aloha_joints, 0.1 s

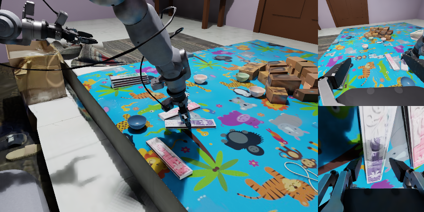R joints 6 86 -105 33 -3 7 -26, 665 -100 20, 41 3 -91, 49 84 25, 62. L joints 100 -65 -26 -126 -19 7 -8, 421 205 320, 95 -15 -28, -15 -99 0, 100. Camera 149 -686 530, 47 73 -49, 84 -54 0
[1.749, -1.131, -0.453, -2.205, -0.326, 0.129, -0.136, 1.00, 0.105, 1.497, -1.831, 0.570, -0.054, 0.116, -0.458, 0.61]

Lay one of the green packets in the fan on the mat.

[1.718, -1.112, -0.482, -2.194, -0.364, 0.187, -0.123, 0.72, 0.134, 1.476, -1.826, 0.623, -0.055, 0.099, -0.469, 0.62]
